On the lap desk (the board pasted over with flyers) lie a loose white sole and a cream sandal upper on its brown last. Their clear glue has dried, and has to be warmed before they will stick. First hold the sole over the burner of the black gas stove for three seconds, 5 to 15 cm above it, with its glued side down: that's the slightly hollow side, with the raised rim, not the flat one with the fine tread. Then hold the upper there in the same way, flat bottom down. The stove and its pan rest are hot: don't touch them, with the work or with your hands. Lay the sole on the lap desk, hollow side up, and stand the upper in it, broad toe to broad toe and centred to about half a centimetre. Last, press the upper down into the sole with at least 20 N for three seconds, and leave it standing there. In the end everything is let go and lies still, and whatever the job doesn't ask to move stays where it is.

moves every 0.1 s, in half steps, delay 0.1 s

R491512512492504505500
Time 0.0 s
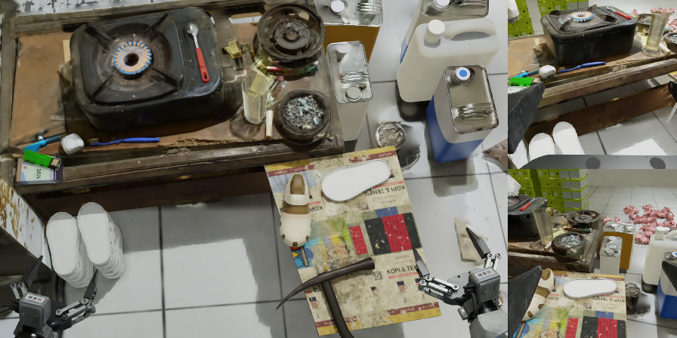C569 R579780327468523592594498533102e602791174 L416783317524527593597500475102e415794164

R485522522483508513500
R471526532479508518500e555490552
R468530540474512518500e602448559
R468544540468512516500
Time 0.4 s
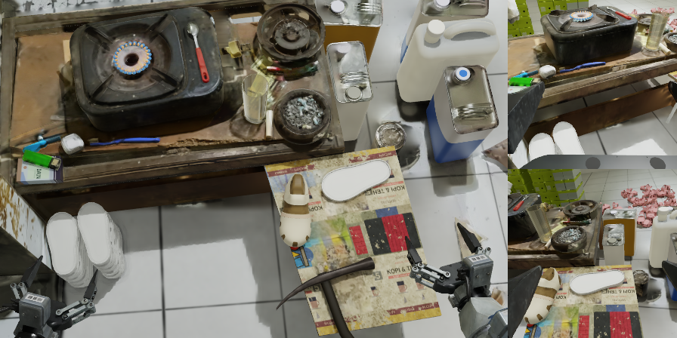C569 R575786333473534590596515523102e610790183 L416783317524527593597500475102e415794164

R468544540470514517500
R472538541470516517500e554482601
R470536540470516517500e545486608
R475534544473518516500
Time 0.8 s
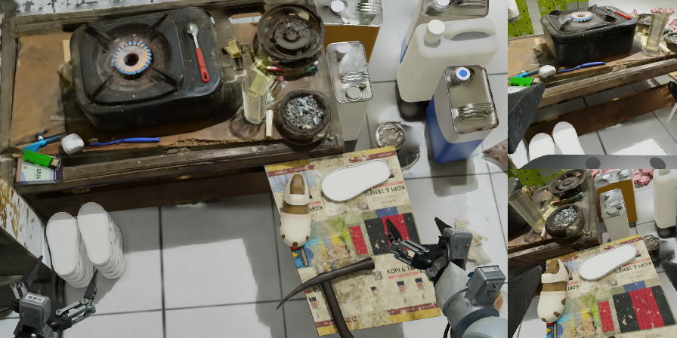C569 R569795341478551583595531506102e623785202 L416783317524527593597500475102e415794164

R473534545473518516500
R473530545472520513500e517482621
R473530545472522513500e515474621
R479532546472522511500
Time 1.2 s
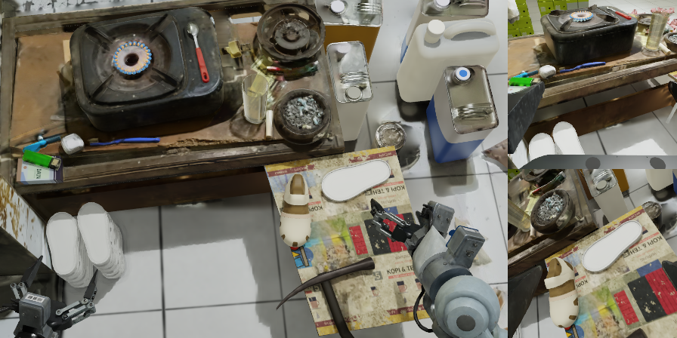C569 R563802349483566573590540484102e624785225 L416783317524527593597500475102e415794164

R475532546472522511500
R475528546472524511500e466500611
R476528549472526511500e470484606
R482528549472526507500
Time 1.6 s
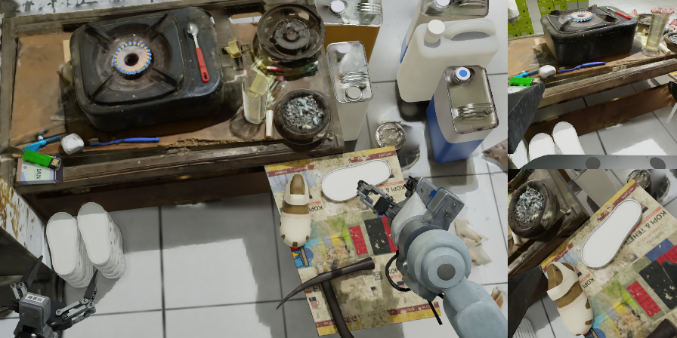C569 R559808357490579561581542460102e618785247 L416783317524527593597500475102e415794164

R476530547472526507500
R476530547472528507500e480444595
R482530544473528505500e502408594
R495530547474528501500
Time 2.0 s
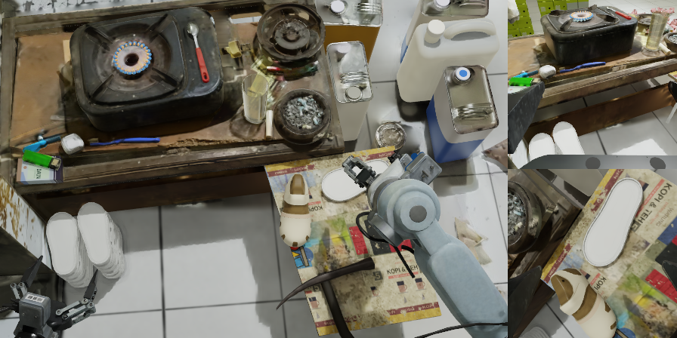C569 R552815366495589545569535437102e611777267 L416783317524527593597500475102e415794164

R494534545473528499500
R490538539471530498500e463418584
R497536537475528497500
R505522527486518497500
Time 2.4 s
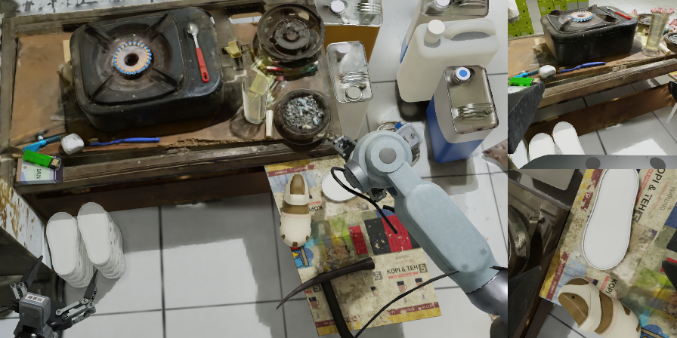C569 R549822374502596527555522419102e605762282 L416783317524527593597500475102e415794164

R506524513486516497500e473468533
R503526510484518496500e469466533
R503524514487516495500
R505520510490512498500
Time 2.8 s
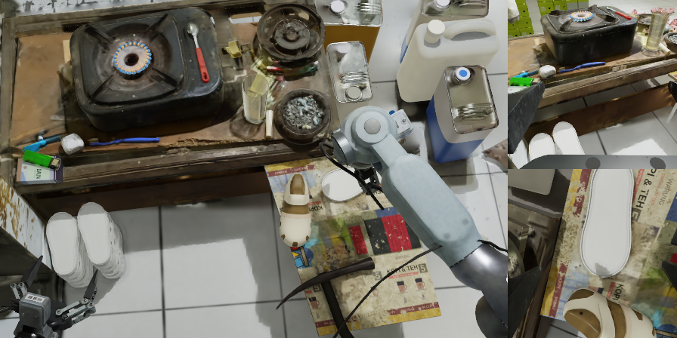C569 R549827376506598517546512412102e599757289 L416783317524527593597500475102e415794164

R505512504494508498500
R504510501494508498500
R499512502492506499500
R501514503492508497500
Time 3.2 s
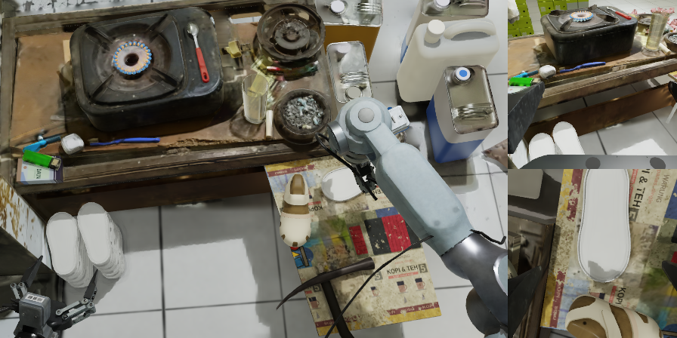C569 R549829376508599512541507409102e595754292 L416783317524527593597500475102e415794164

R506514502492508497500
R504512501494508498500
R504506501496506499500
hold
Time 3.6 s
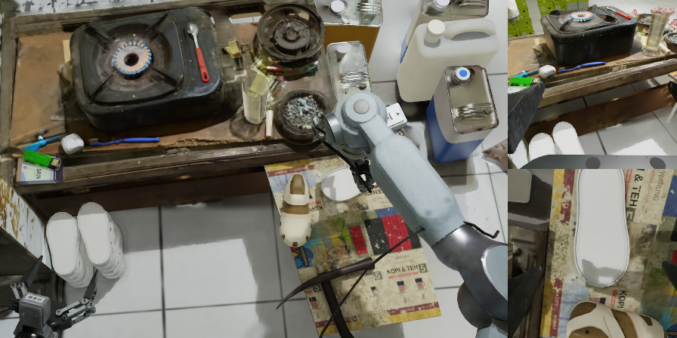C569 R550832376510599507536503407102e592753294 L416783317524527593597500475102e415794164

hold
hold
hold
R506520502 L510506502501502503487
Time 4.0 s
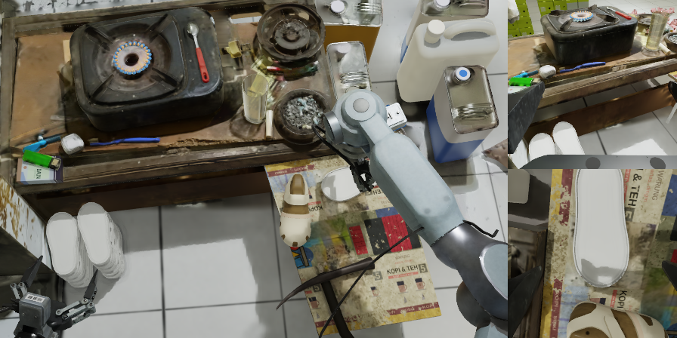C569 R550832377510599507536503407102e591753295 L416783317524527593597500475102e415794163

R514542503497500501500 L521512501501502503487
R517566500496500500500 L532520501503502503490
R513576499496500500500e477548494 L536522500502504505500e480470478
R508556496e481542493 L528518500e469464480
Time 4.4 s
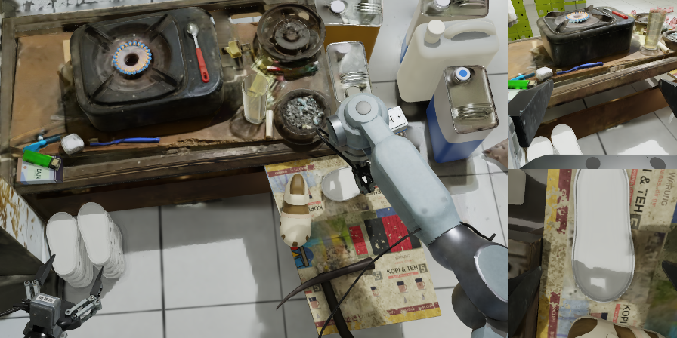C569 R553844377510599505537501407102e589757294 L422787318524525594596504474089e414793162

R500544494 L530520500500504504500
R503538503 L535522502504504506500
R503532499 L542524501504504506500
R503522497 L542524501504504506500e492488493
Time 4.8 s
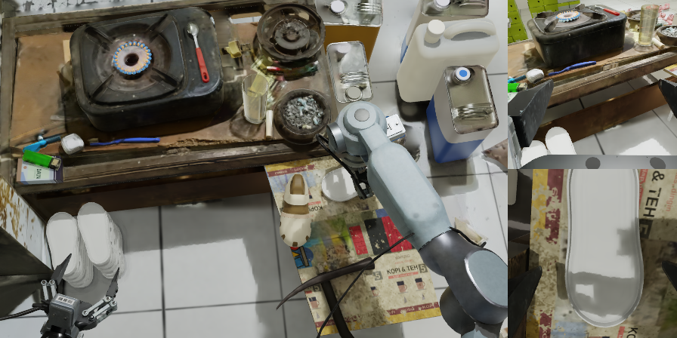C569 R553850377509600505536501407102e587762294 L427790318525524594596509472089e412789160

R502510501500500500460e492514497 L544524501504506508500e489488496
R502508501498500499460e492516497 L542526501502506507500
R499506497497500501460 L542522501504506506500
R499504497499500502460 L544520503505506508500
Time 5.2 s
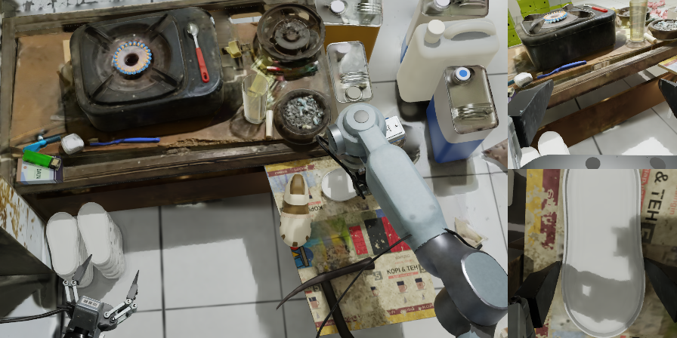C569 R553851378509599504536501407065e585763293 L436794319528522593594515469089e411789159

R501504498500500500460 L544522503504504508500
R501504498500500500460 L544518503505504508500
R501504498500500500460 L544516503505506508500
L544516503505506508500
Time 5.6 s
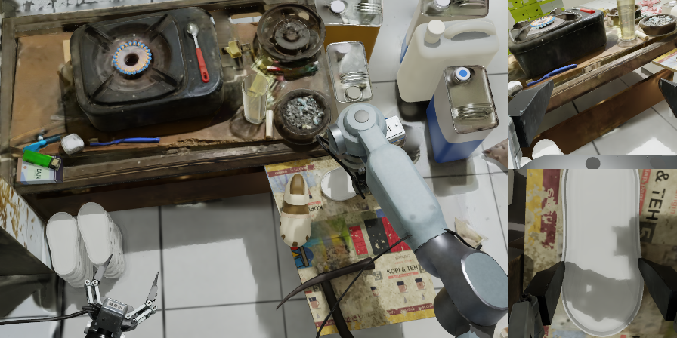C569 R553851378509600505536501407065e586763293 L444798319529521593592522467089e411789160

R501472498 L543514505507506509500
R501442498 L545514504507506509500
R498448506 L528508504502504505500
R493460508507486505490 L529506502504504506500
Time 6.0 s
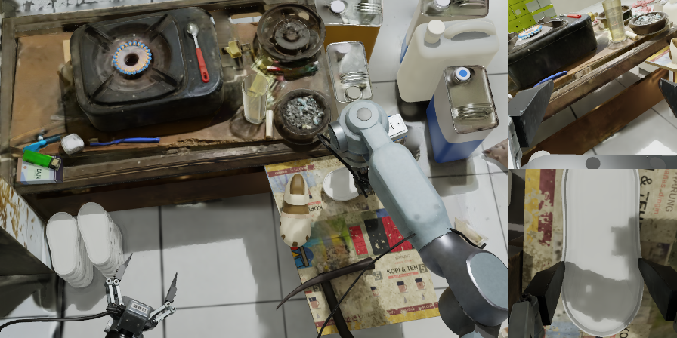C569 R554844377509600504536501407065e589762292 L452801320531519593589529464089e411791162

R496470500510472508490 L537506505507506511500
R497470503514466509490 L545510504507508511500
R491472501514464509490 L541506504508506512500
R490474498514462509490 L541506504507506509500
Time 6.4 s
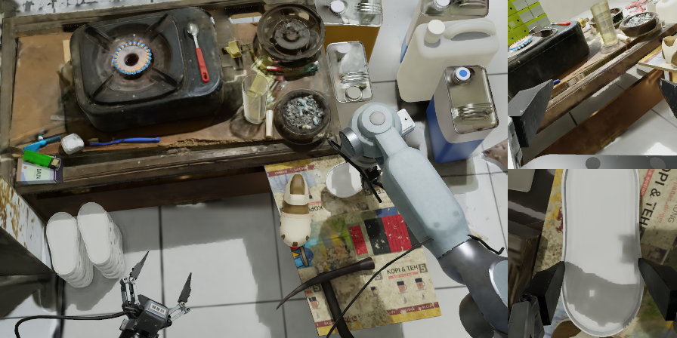C569 R553839377501599513556510418065e597761289 L459802321533517593584539463089e410792165

R492474499514464507490 L541504504507506509500
R492474497515464506490 L537500505508506512500
R491474497518464504490 L537500503508506512500
R492474497518466504490 L535498504508506512500
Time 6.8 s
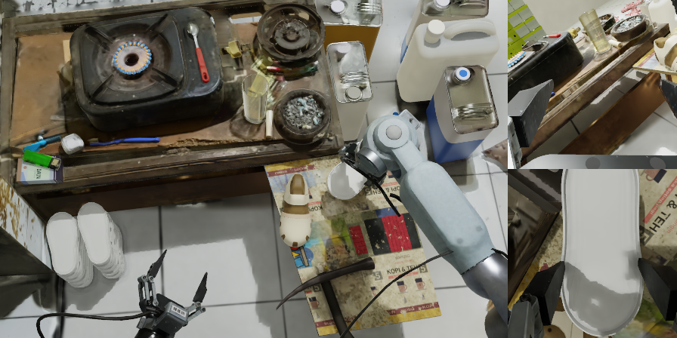C569 R553835376493597523575521437065e606760283 L467802321535515592579548462089e410794168

R489474496518464504490 L535498504507506509500
R489474496518466502490 L532496505509506510500
R491474495519466501490 L533496504508506512500
R489476494519466501490 L531496503508504512500
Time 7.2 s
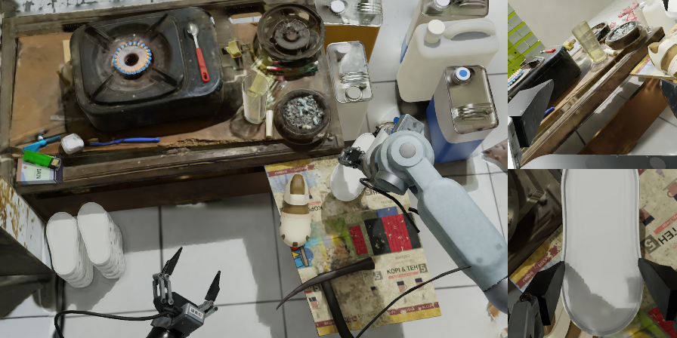C569 R551830375484593532587529461065e614759277 L474802322538512592573556462089e409796171

R490478492521466501490 L528494504508504512500
R489480490522466499490 L526496503507504511500
R489480490520468499490 L524494505509504510500
R490486492511482500490 L516496504506504507500
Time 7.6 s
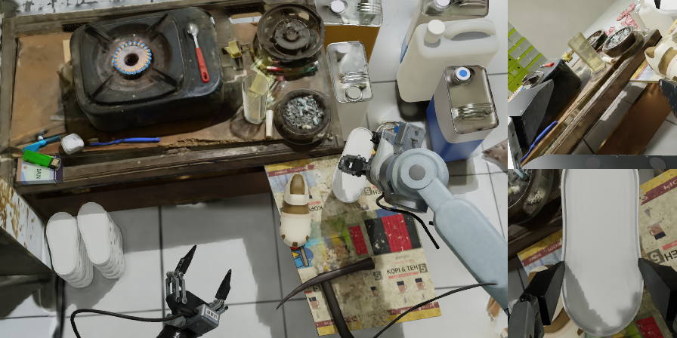C569 R550826374475588541594532488065e621757271 L480800323540509591567564464089e409798174

R494488493511484498490e519474488 L514498503504504506500
R491486495516480497490e522468487 L514496503506502507500
R495482496514480497490 L516498502506502507500
R494488498507488498490 L510498502
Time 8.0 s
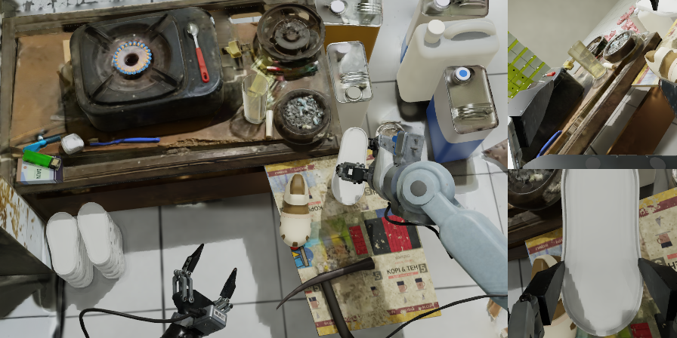C569 R549825372471584545595531502065e625753267 L482800323541508591564569465089e409799176

R494486498509488499490 L508496501503502503500
R494484498516484497490e517470487 L512496502504502506500
R494486493516482497490e520464486 L516496504505504508500
R496490494510488497490 L509498503504502506500
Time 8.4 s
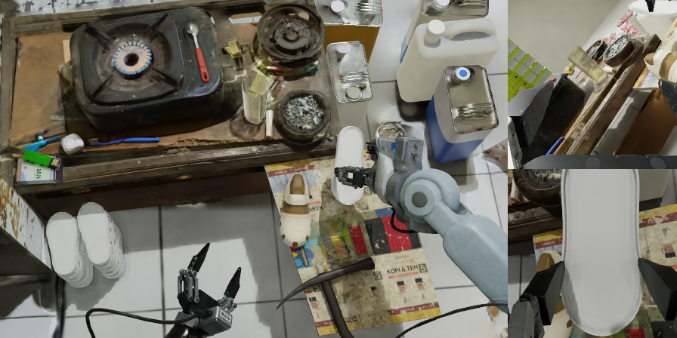C569 R548823372467581549594529515065e627750265 L485799323542507590560572466089e409799177

R496490499
R497492503
R499492504
R500494504
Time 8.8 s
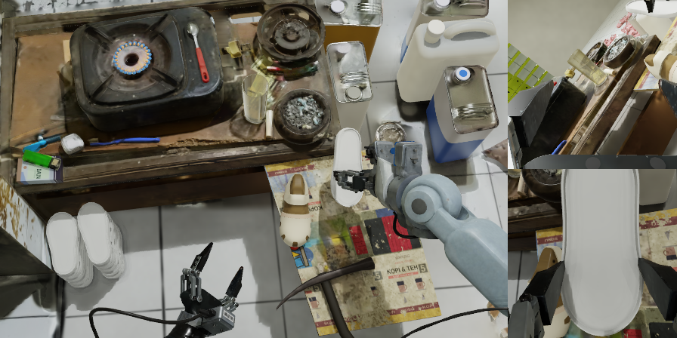C569 R547823371467580549594529517065e628749264 L485799323543507590560573466089e408800178

R500494504
R500494504
R499496502
hold
hold
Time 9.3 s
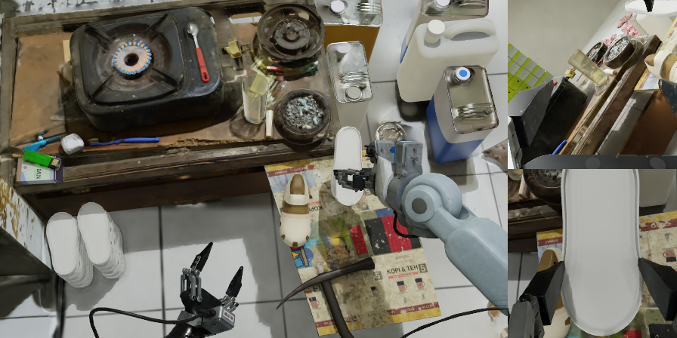C569 R547822372467580550594529517065e629748263 L485799323542507590560573467089e408800179

R495492496511488498490 L508498501503502503500
R490486492521476495490 L516494502507504509500
R489490483522472493490 L521494501508504512500
R485492482524472494490e519478477 L521494501509504510500
R485490482525474494490e517474476 L520496503509504510500
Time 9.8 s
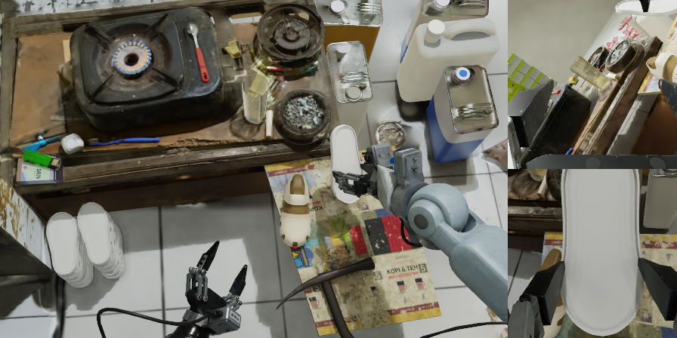C569 R546819371460572557590519539065e631746260 L489797324544505590553579470089e408801181

R487490483525474490490 L520496503508504512500
R485486484525474490490 L518494502508504512500
R485486484526476493490 L518496502509504510500
R488488485527478491490 L518498502509504510500
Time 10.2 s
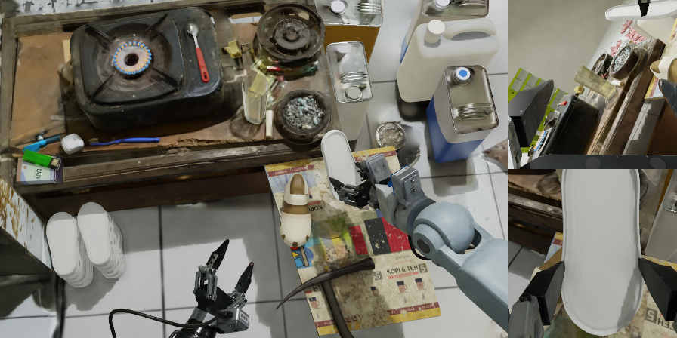C569 R544815369454562563582503557065e634743255 L492796325546502589546585474089e407802184

R487492483528478489490 L518496502508504512500
R485490482528478489490 L518494502508504512500
R486492480527478491490 L516496502509504510500
R487492483528480489490 L516500502509504510500
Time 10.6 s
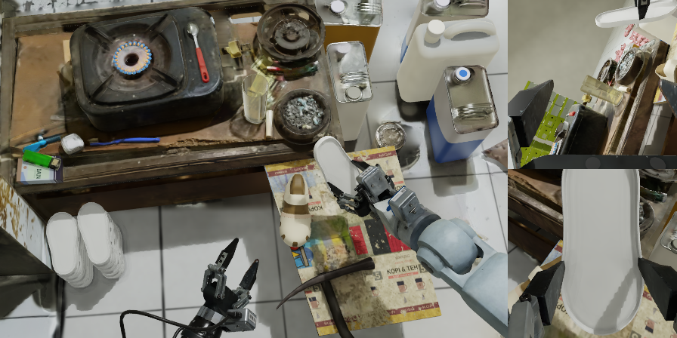C569 R541812367448552568571483568065e636742251 L496795325548500588538590479089e407803187

R489492483528482489490 L516498502511504510500
R487490484529484490490 L516496502511504510500
R488492485530484488490 L514498503508504512500
R487492483530484488490 L514498503508504512500
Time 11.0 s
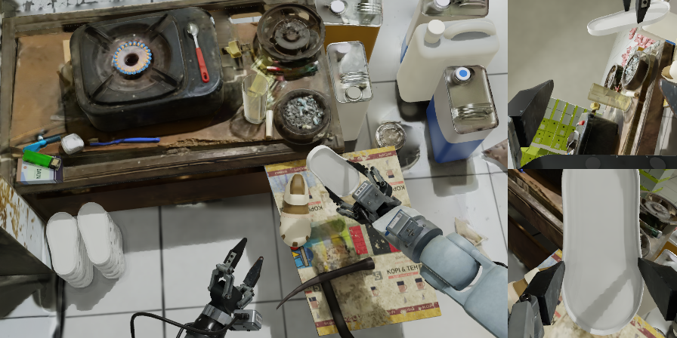C569 R539809366443541571559460570065e637742248 L499794325550497587530594486089e407803190

R490490486530486488490 L514498503509502510500
R490490486531488486490 L516498504509502510500
R490490486531488486490 L516498504509504510500
R489490483530490488490e502516488 L513496505511502510500
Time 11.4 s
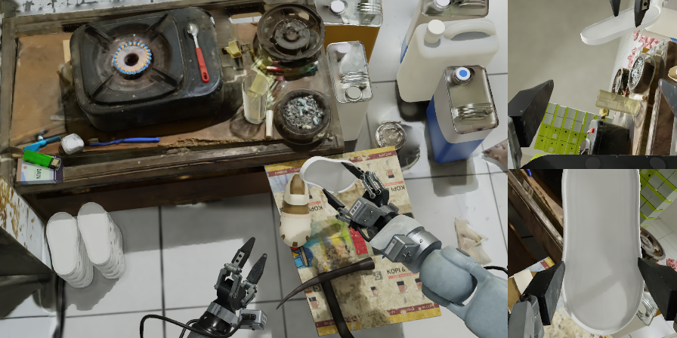C569 R537805364439529574547438563065e638743247 L502794326552495585522597492089e406804193

R490490486530490488490e502518490 L512498502511502510500
R488488485533492486490 L512498502509502510500
R491486490535494487490 L511498504509502510500
R487492484533492486490 L511498504511502510500
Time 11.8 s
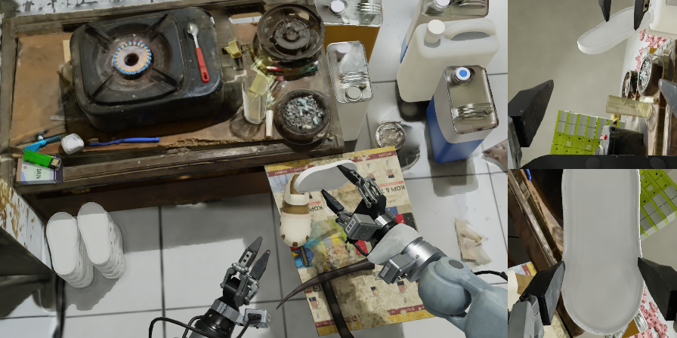C569 R535801362437516576536419547065e638745246 L504793327553492584515599500089e406804196

R490492488531494486490 L511498506511502510500
R493490489531496486490 L511500506509502510500
R491490490533498486490 L511498504509504510500
R491492490533498486490 L511498504511504510500
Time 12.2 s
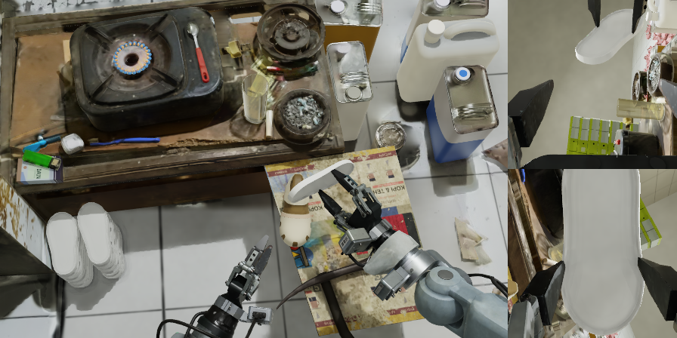C569 R533797360435504576525407526065e637747247 L507792328555490583507599507089e406805199

R490494488533498486490 L508498507511502510500
R493492489533502485490 L508502507509502510500
R493492491531502486490 L506500507509502510500
R494496493518500492490e496520499 L505500504506500507500
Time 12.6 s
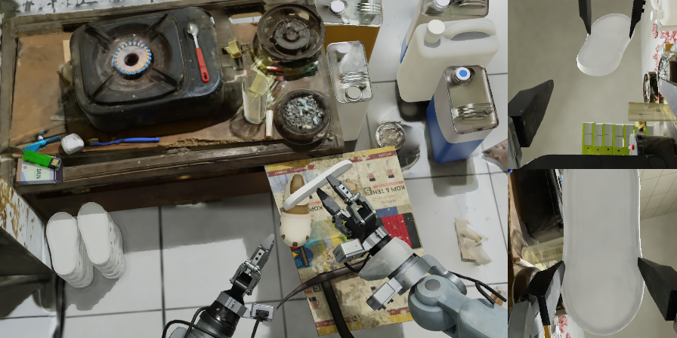C569 R531793358434492575514401501065e636750248 L508792329557488581500599515089e406805202

R498498495515502495490e497520497 L503500503505500504500
R498494495522504493490 L505500504507502505500
R494494493522502491490 L504500506508502507500
R497500497510502495490 L503502503
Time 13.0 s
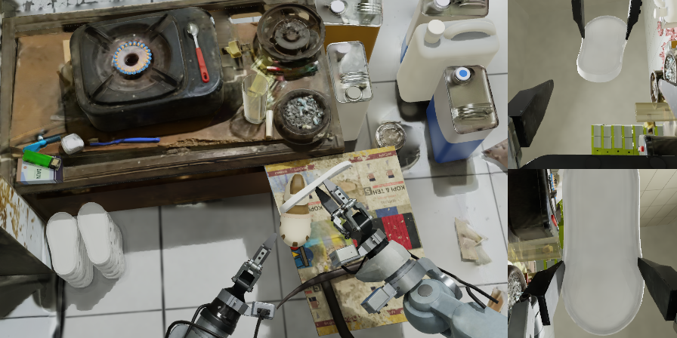C569 R530791357434484574508401487065e635753249 L509792330558486580496598520089e405805203

R499498497513502494490 L504500501503500503500
R494494493520502492490 L506500502506500507500
R497500497512502496490
R499506497
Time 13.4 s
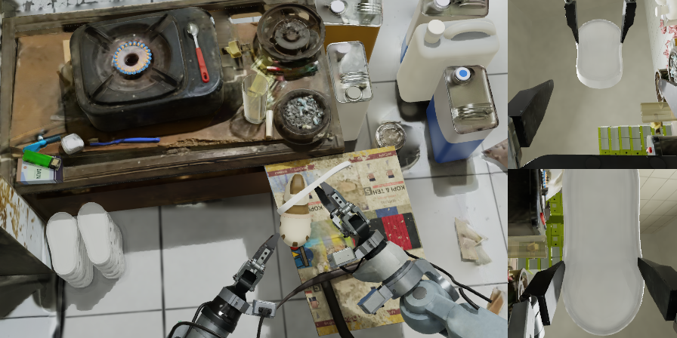C569 R529789356435480573504403477065e634754250 L510792330558485580493597523089e405805204

R500504500
hold
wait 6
L514494524
L531490550
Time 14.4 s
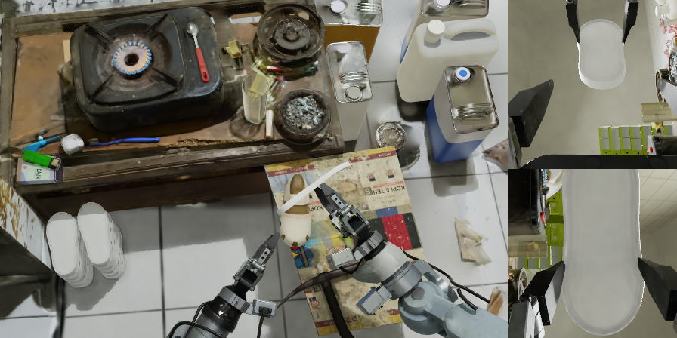C569 R529790356435480573504403477065e634755250 L511792332558486580493597523089e407807207

L539486561500498500500
L539492561
L527494542
L513500524
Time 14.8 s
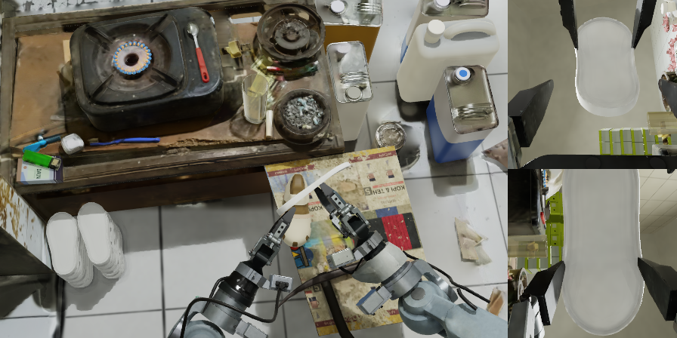C569 R529790356435480573504403477065e634755250 L518789343557485581493597523089e415811216

L510502514
L507502509498500499460
L505502504500500500460
L502504501500500500460
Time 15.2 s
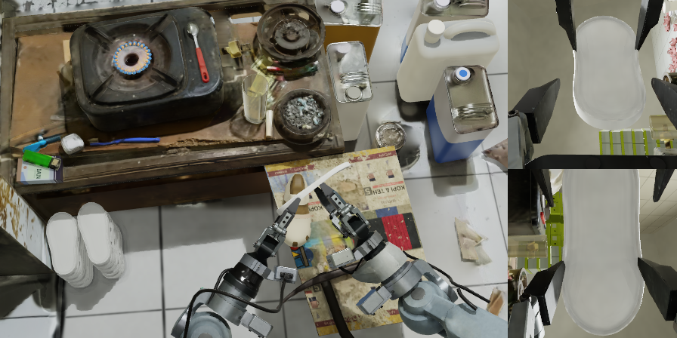C569 R529790356435480573504403477065e634755250 L519789345557485581493597523059e417812218

L502500501500500500460
L502500501500500500460
L500500500500500500460
R501500498500500500537 L500498500500500500460
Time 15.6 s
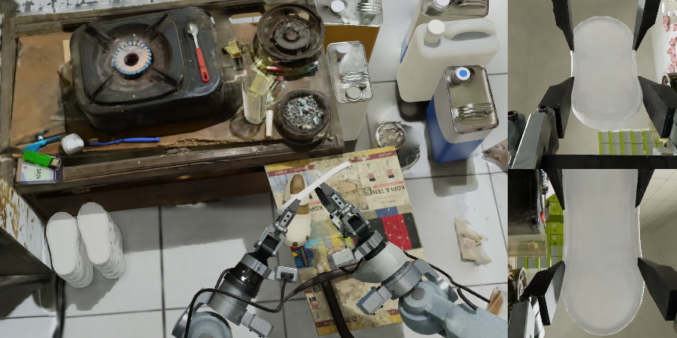C569 R529790356435480573504403477065e634755250 L519789345557485581493597523055e417812218

R501500496500500500537
R520506475500500500532
R539512457500500500514
R545524448490502503500
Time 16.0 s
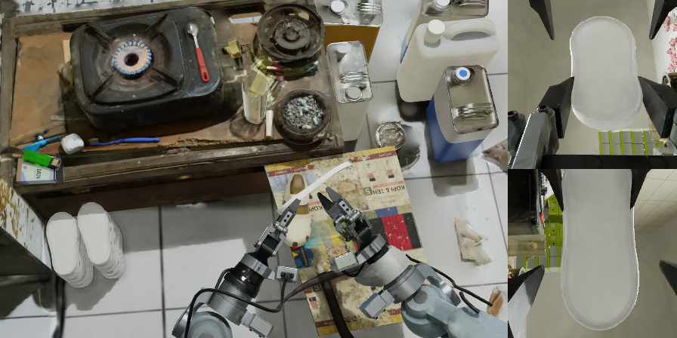C569 R533791352435479573504403476101e636753247 L519789345557485581493597523055e417812218

R536526447482504508500
R522522457474504514500 L481492517505494508490
R510520467468506516500 L464484534512490515490
R503514475473506516500 L450478543515486518490
